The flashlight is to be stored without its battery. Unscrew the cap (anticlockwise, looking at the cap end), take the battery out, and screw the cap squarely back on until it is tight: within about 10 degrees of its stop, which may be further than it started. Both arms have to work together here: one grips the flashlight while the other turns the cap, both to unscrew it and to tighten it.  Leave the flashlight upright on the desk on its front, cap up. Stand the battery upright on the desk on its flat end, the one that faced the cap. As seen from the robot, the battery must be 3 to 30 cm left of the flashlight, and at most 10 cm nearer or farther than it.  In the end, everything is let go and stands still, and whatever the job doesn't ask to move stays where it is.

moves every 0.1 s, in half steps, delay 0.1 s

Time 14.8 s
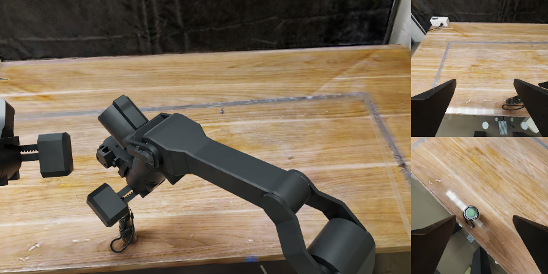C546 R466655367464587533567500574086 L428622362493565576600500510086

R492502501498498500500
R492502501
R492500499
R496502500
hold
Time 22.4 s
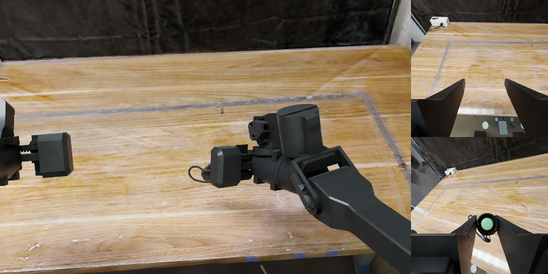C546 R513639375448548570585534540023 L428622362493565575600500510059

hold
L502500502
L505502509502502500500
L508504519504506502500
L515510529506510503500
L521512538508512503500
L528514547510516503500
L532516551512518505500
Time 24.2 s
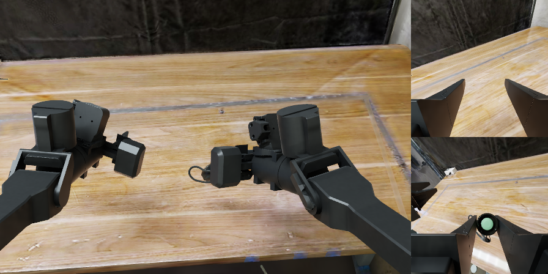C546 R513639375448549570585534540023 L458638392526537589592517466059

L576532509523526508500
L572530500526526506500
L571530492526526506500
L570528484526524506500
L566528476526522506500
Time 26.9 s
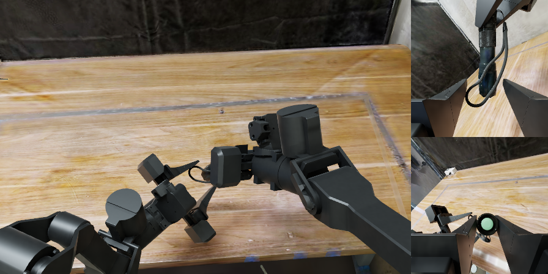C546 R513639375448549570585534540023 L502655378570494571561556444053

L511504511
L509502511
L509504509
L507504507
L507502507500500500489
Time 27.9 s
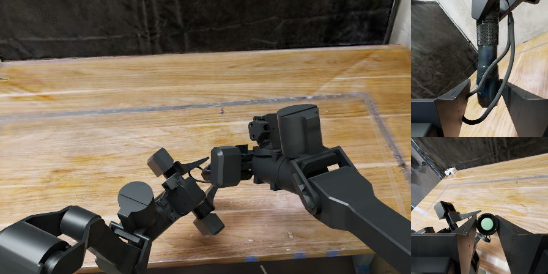C546 R513639375448549570585534540023 L506655382570494571561556444042

L505500507
L507502507
L507500507
L504502504500500500460
L502502500500500500460
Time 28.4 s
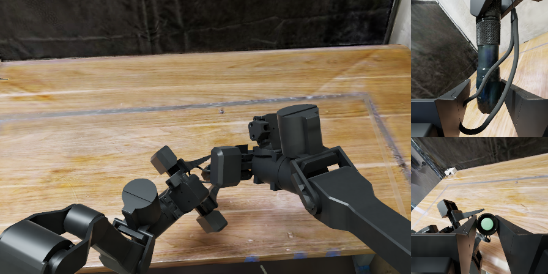C546 R513639375448549570585534540023 L507655384570494571561556444036

L500502500500500500472
L500502500500500500475
L500500500500500500475
L500502500500500500475
R500498500500500500520
R500498500500500500520
R500498500500500500519
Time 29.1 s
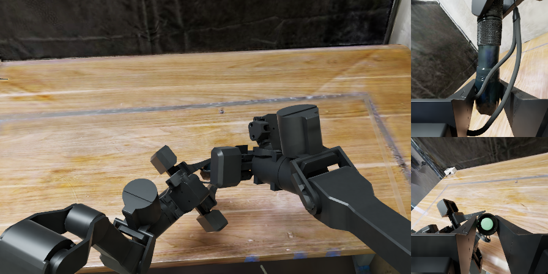C546 R513639375448549570585534540032 L507656384570494571561556445027

hold
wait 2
R500502498495490490500
R500502496490478479500
R502504496488474473500
R502504496488474473500
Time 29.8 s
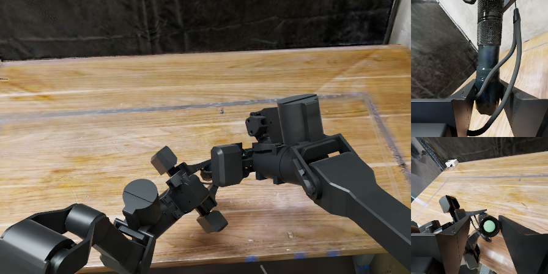C546 R513638375446556563584529546042 L507656384570494571561556445026

R500504496486474473500
R500502496486474475500
R500504496486474475500
R500504496486474473500
R500504496486474473500
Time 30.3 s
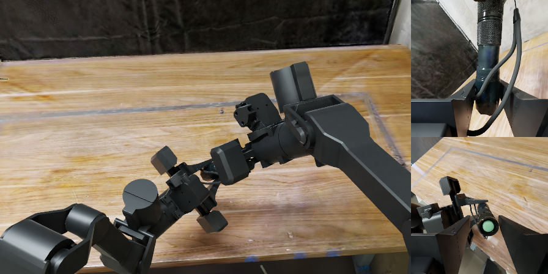C546 R513639374448574542576518562042 L507656384570494571561556445026

R502502496488474473500
R502502498493484485500
R502500500499496494500
hold
hold
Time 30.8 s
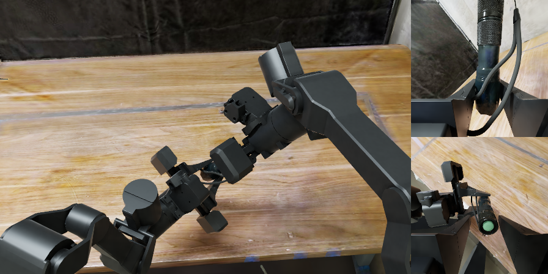C546 R513639373454583530569512572042 L507656384570494571561556445026

hold
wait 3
R500502502500498502492
R502504504500498504492
R502506502500500502465
R498502498500500500467
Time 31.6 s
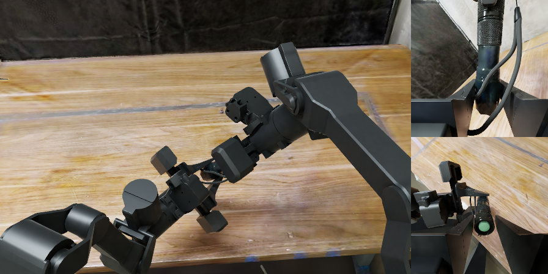C546 R514640374453583530569513571032 L507656384570494571561556445026

R500502500500500500476
R500500500500500500478
R500500500500500500478
R500498500500500500478
R500502498524462484490
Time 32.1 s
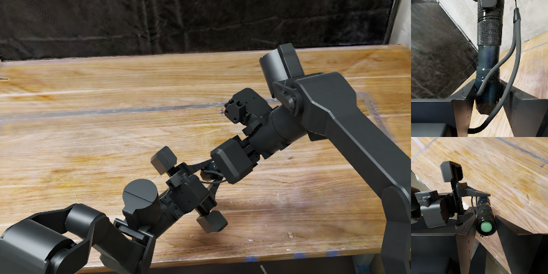C546 R513640374452583530568513572023 L507656384570494571561556445026

R502502498547424468490
R504502498558406461490
R502500500558406461490
R504496498541430472490
R504494496528454480490
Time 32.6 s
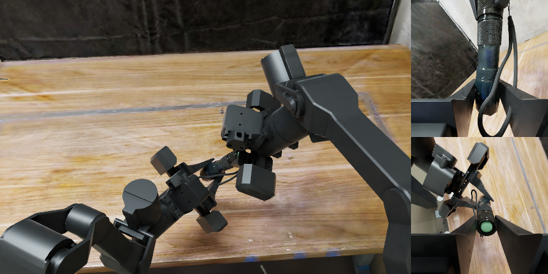C546 R514640373452583530509470595023 L507656384570495572561556445026

R509490495519470488490
R510486495517474487490
R513480493511484493490
R515474491504494498490
R515474491
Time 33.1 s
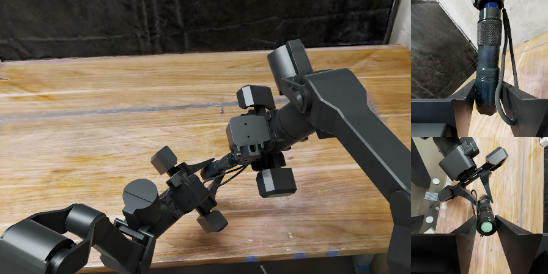C546 R515637372453583530483458589023 L507656384570494571561557445026

R507488495
R502496498
hold
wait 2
L490506501498498518490
L482514504495496534490
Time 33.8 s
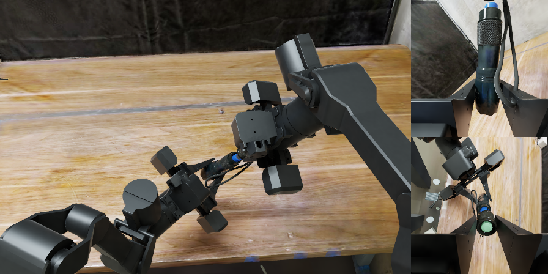C546 R517634371452582530484458589023 L507656384570495571560557445026

L477518508494496542490
L475518508494498540490
L475518508494500542490
L475518506492502539490
L486512503494502526490
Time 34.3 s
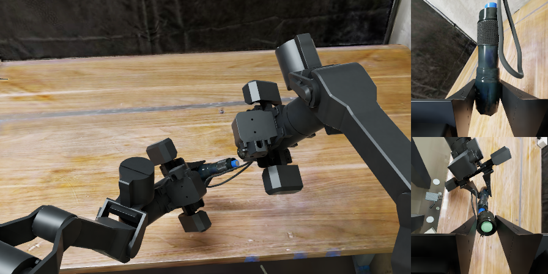C546 R517634371452582530484458589023 L501660385566522572539572442026

L484512505496504524490
L479516506493506530490
L484512505496504524490
L486514505494506524490
L482516504494508528490
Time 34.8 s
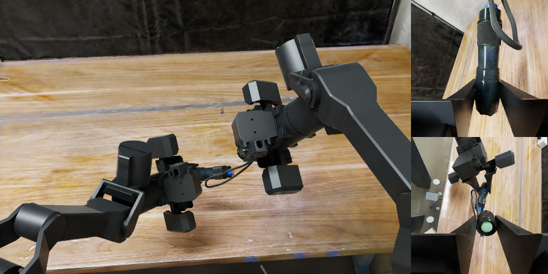C546 R517634371452582530484458589023 L497664386562540567520575437026

L484512503494508524490
L484514503494508524490
L482518504492510525490
L486516505492510523490
L484518505492512521490
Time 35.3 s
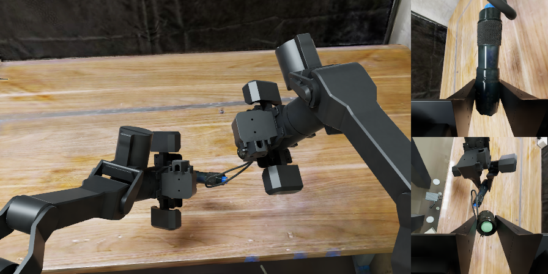C546 R517634371452582530484458589023 L493668387557557559498573432026

L482518504490514523490
L482518502492512521490
L484518503490514519490
L482520504488516521490
L482520502490516521490
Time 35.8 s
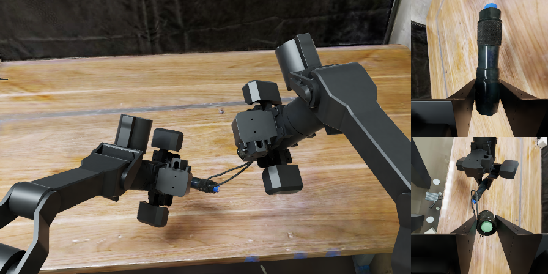C546 R517634371452582530484458589023 L489672388551571548478565427026

L482520502490516519490
L482522502488518517490
L480520504486518517490
L482522504487518515490
L482524500487520515490
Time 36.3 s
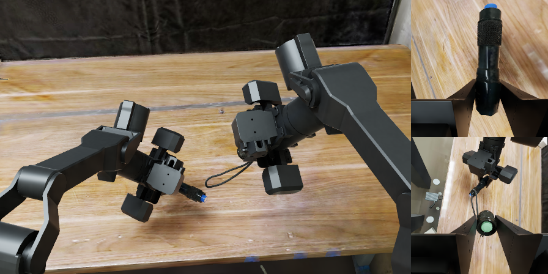C546 R517634371452582530484458589023 L484677389545583533457553427026

L482520502489520513490
L480520504487520511490
L482522504485520511490
L480524502485520511490
L488514501491514505490
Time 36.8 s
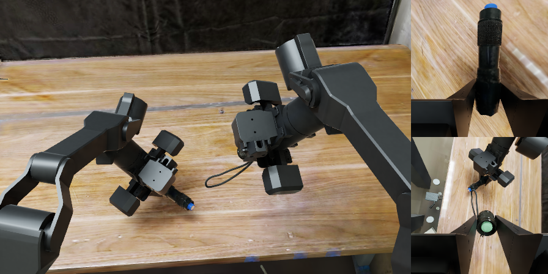C546 R517634371452582530484458589023 L479682390541590515440539430026

L496512504511504511490
L500514504529498517490
L500512504534500521490
L500506504534500521490
L500500502534502523490
